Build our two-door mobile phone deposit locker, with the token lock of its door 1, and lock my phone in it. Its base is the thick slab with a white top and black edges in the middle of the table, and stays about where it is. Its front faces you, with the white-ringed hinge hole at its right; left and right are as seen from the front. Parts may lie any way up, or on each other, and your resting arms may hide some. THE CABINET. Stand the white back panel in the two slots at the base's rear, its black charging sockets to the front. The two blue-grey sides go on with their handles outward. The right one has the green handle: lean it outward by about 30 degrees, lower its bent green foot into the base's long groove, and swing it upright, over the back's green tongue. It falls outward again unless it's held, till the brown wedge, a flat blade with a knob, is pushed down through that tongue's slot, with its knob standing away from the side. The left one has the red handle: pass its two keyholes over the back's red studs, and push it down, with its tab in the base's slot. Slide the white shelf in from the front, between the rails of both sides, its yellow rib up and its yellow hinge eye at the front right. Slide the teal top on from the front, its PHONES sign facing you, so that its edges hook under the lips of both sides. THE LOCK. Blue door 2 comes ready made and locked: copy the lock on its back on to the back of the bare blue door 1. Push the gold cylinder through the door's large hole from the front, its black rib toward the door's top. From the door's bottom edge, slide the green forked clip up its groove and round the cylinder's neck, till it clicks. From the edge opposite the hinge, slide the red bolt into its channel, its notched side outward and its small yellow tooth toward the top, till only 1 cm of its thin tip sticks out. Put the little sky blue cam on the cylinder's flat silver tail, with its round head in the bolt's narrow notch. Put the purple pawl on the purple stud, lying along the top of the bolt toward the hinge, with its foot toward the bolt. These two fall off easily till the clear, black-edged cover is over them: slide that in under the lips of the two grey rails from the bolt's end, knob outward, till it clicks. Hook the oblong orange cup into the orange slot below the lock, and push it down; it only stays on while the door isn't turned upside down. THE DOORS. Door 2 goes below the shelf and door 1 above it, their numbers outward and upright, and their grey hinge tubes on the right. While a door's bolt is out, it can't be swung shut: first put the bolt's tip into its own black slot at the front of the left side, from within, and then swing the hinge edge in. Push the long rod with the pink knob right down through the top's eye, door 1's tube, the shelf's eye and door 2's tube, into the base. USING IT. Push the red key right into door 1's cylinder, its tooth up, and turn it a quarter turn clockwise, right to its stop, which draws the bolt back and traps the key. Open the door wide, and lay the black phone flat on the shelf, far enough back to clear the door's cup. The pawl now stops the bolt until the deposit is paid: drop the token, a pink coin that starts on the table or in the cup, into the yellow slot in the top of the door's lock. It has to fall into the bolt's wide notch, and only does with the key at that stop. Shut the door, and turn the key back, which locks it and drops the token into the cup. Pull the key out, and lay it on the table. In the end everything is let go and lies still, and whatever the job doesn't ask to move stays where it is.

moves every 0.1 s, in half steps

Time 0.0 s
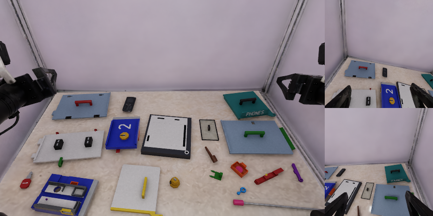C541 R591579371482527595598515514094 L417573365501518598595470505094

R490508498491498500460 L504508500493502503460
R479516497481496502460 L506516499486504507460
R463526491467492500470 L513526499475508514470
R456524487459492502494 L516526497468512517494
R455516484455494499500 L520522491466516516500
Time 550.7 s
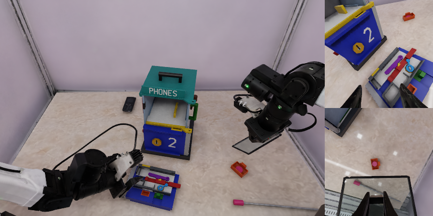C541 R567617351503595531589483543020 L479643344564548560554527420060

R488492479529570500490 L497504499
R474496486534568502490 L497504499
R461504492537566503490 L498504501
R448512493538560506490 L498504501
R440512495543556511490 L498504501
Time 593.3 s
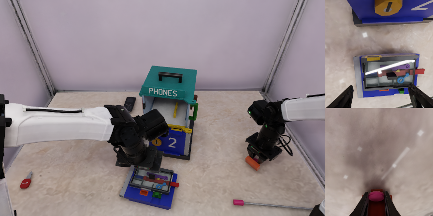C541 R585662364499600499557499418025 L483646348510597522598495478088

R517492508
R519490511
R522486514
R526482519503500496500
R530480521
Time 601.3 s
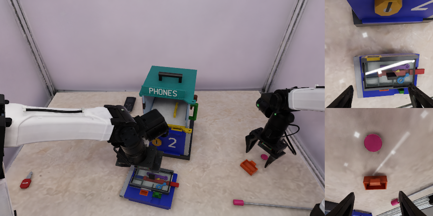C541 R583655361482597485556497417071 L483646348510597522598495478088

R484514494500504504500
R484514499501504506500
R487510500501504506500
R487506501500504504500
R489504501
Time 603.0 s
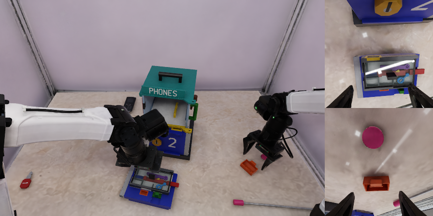C541 R581657360480597486554499416072 L483646348510597522598495478088

R490522493500496500500
R490522493
R492524497
R495520503
R495520503
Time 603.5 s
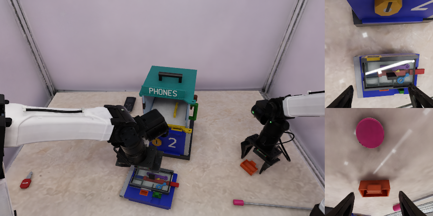C541 R580660359480597485556498417072 L483646348510597522598495478088

R495520503
R495518503
R495520503
R495516503
R497510504
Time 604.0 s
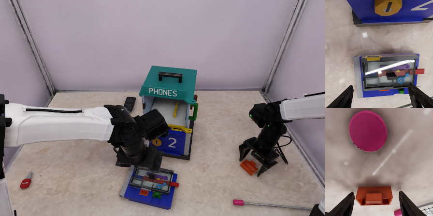C541 R579664358480597485556498417072 L483646348510597522598495478088

R497504504
hold
hold
hold
hold
R500500500500498500460
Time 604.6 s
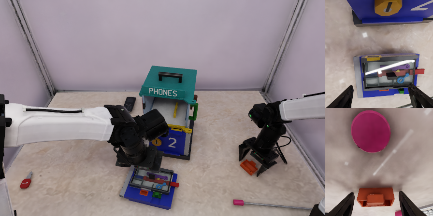C541 R579664359480597485556499417065 L483646348510597522598495478088

R500500500500498500460
R500500500500500500460
R502500499500500500460
R502500499500498500460
R502500499500500500460
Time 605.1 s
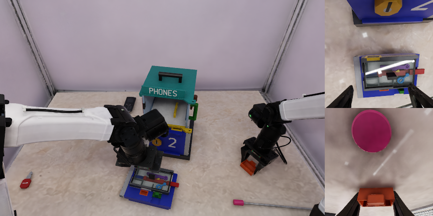C541 R578664359480597486556499417050 L483646348510597522598495478088

hold
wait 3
R501474497 L511482490505508497481
R501448497 L524464480511516495481
R479420483500500509490 L539436471518528492487
R456394477501502517490 L555410461525536488500
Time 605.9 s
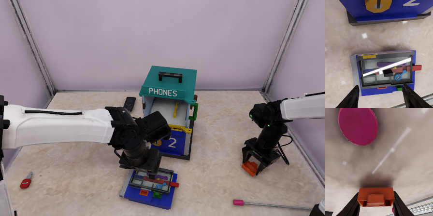C541 R578661356480596483556497417050 L486644345512596524596495472069

R432390472504502527490 L556398465529538486500
R420402467501504530490 L551398472530534484500
R417420459496506533490 L540412477528530489500
R438440472495508527490 L525438486521522492500
R437440470493508528490 L531440486521522492500
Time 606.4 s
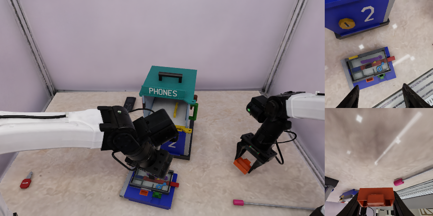C541 R566648350465592482556505417050 L494632339523592532588493454069

R434438467491508528490 L534438484522524490500
R423432459490506531490 L543428478525526488500
R436440466493504528490 L538432482522522485500
R437438465491504528490 L541430483524522484500
R437438464487504528490 L542432485525522484500
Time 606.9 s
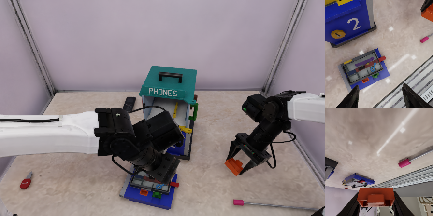C541 R556641344453586478554509417050 L499626335530588536581496442069

R426432455484502532490 L548428480527526483500
R437440465486502526490 L543434484523520483500
R436432468487502528490 L547432482524520480500
R434428467485500529490 L550432483526520479500
R422418461482498533490 L555430476527524478500
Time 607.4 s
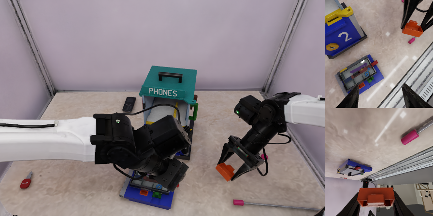C541 R546636335445577468555505417050 L506622330539583540573499431069

R433424474488500530490 L546436481524520480500
R435422480489500529490 L545438483522520481500
R440426486491500528490 L541442488522516481500
R440424484491498528490 L540444486522516481500
R443426487493498528490 L539446484520514482500
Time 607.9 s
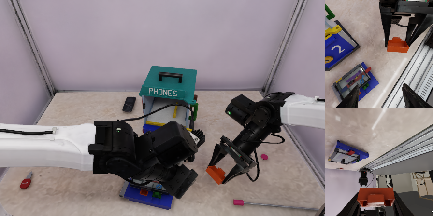C541 R537630329438568460556502418050 L513618326548577542564502423069

R451434490494498525490 L533450487517512483500
R461442496497500521490 L523458493514508487500
R464446499496500520490 L520460495512508488500
R467448500498500519490 L520462495512508488500
R467448500498498519490 L521464492511508486500
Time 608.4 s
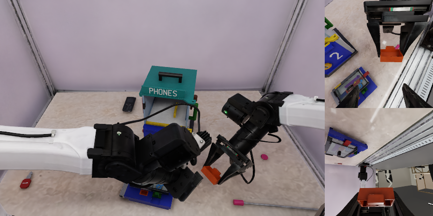C541 R533626327435562456557501418050 L516616325552574543561504420069

R466450498497498517490 L523466492511508486500
R466452498497498517490 L520468491511506486500
R466454498497498517490 L518472492510506489500
R472460502498498514490 L514476491509504491500
R476462505500498513490 L508480494507504492500
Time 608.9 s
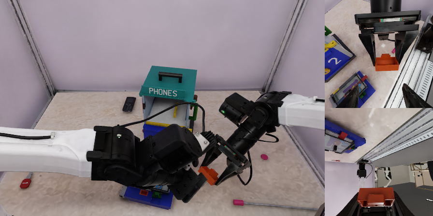C541 R530624325434560454558500418050 L518614324556571543558504419069

R479464508501500513490 L505480497506502493500
R481466507501500513490 L505482497506502493500
R481466507501500513490 L505482497506502493500
R481466507501498513490 L504482498506502493500
R483470506501498511490 L504484498504502494500
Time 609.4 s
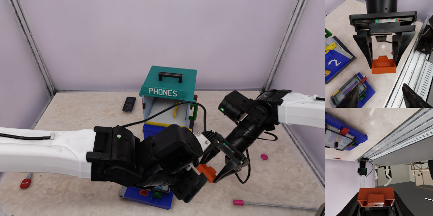C541 R529621326433558454558502418050 L519613324557570544558504418069

R488480503502500508490 L501488497
R496494500 L499490498
L499496498
hold
R504504498 L498504501
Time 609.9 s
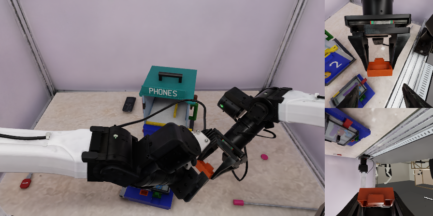C541 R527619327431556454558504418050 L519611323559568544557504418069

R504504498 L498504501
R504504498
R504504498
R504504498
R504504498
R504504498
R504504498
R504502498
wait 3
L506510508501498502516
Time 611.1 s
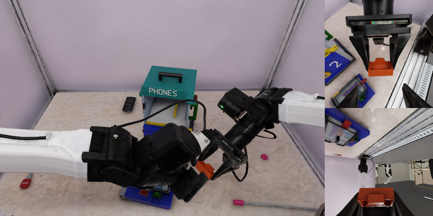C541 R528620326431556454558504418050 L519611323559568544557504418071

L512518516500498504516
L512518516500498504511
L519522517
L524524518
L522518518
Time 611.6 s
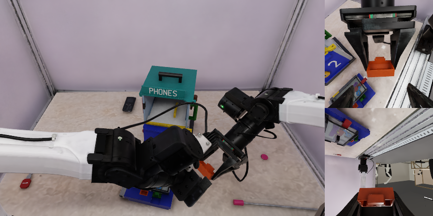C541 R528619326431556454558504418050 L520614324557569544557505418084

L525514519
L527508520
L529506520
L531508519
L533508518
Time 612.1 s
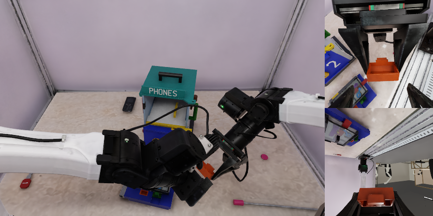C541 R528619326431556454558504418050 L521617325555570545557507418084

L533506518
L529500515499500494500
L526496514499500494500
L525492510499502494500
L524492509499502494500
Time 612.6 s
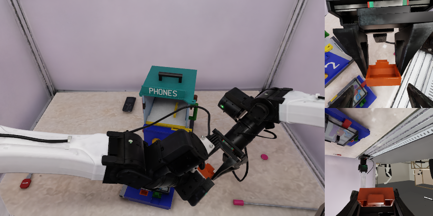C541 R528619326431556454558504418050 L522618326555570545557507418084

L522494510499502494500
L522494510497500495500
L519496509
L513498505
L504500500
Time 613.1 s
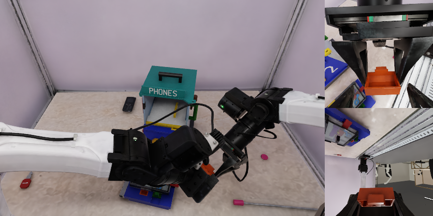C541 R528619326431556454558504418050 L525618327557569544557505418084

hold
hold
hold
L498500501500500500460
L498500501500500500460
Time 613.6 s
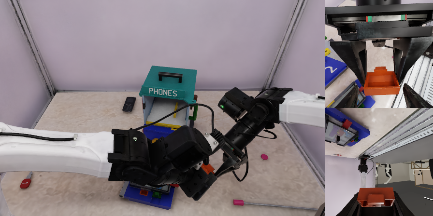C541 R528620326431556454557504418050 L525618327557569544557505418061

L498500501500500500460
L498500501502498499460
L498500501502498499460
L498500501502498499460
hold
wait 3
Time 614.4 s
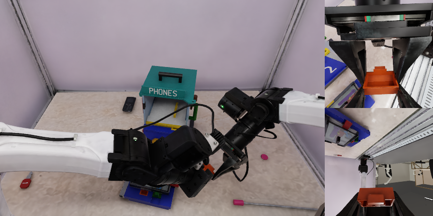C541 R528620326431556454557504418050 L525618327558569544557504418050

R499500498500498500514
R499500498498498501512
R499500498498498501512
hold
L496502497
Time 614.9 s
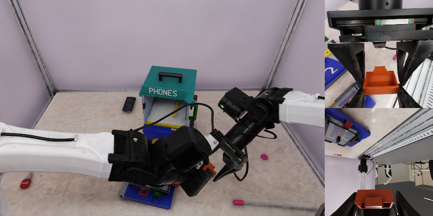C541 R528620326431556454558505419061 L525617328558568545558505419050

L496502497
R510490507 L496502497
R522482514 L496502497
R532472520 L496502497
R537462527 L495502498
R533462524 L495502498
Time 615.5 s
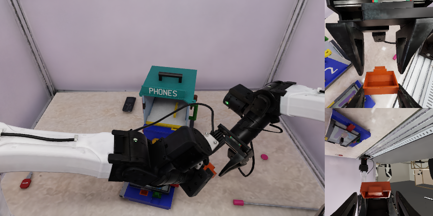C541 R532617330431556454557504418061 L525617328558568545558505419050

R532466516 L496502497
R521476508 L496502497
R512484503
R503488501
R499490503
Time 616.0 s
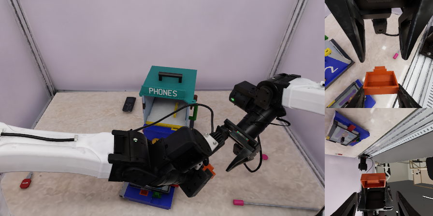C541 R536615330432556453559503419061 L525618328557569545558505419050

R498490505
R496490506
R496490506
R498494505
R500498504
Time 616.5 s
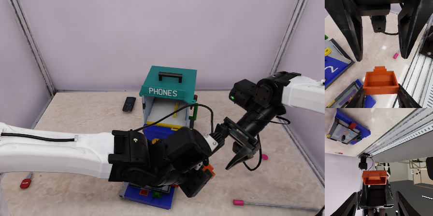C541 R535613331432556453559504419061 L525618328557569545558505419050

hold
L502496499
hold
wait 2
L487506501493496503490
L472516502488490508490
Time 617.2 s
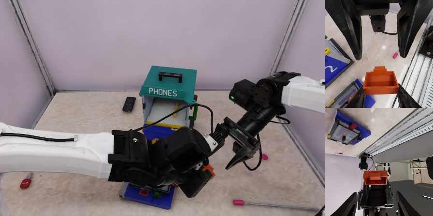C541 R536614331431556453559504419061 L524618327557570544558504419050

L449532504477480513490
L431544508471470518490
L417556512466462522490
L411564513465460525490
L408568510464458528490
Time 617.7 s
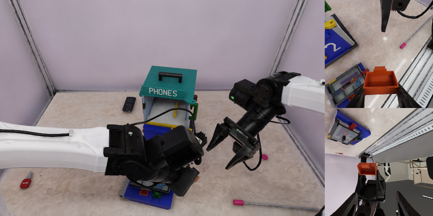C541 R536614331431556453559504419061 L513624328543581541571498430050

L406568507464456528490
L405566505467454529490
L405566505467452529490
L404566503470452530490
L405566505471452531490
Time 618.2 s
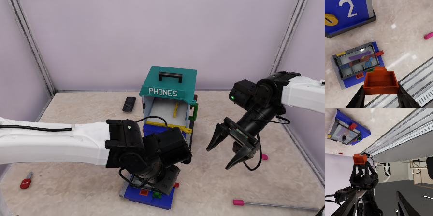C541 R536614331431556453559504419061 L498633330522592533587497451050

L404568503471452533490
L410568502474454534490
L427560499479464530490
L439566498482472528490
L449568495485478525490
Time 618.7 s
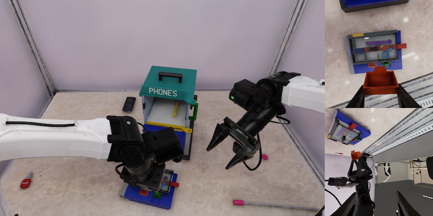C541 R536614331431556453559504419061 L487638330507596526596501472050

L454570497487482524490
L462562498490486522490
L471556500493490519490
L480550500494494516490
L483550501496496515490
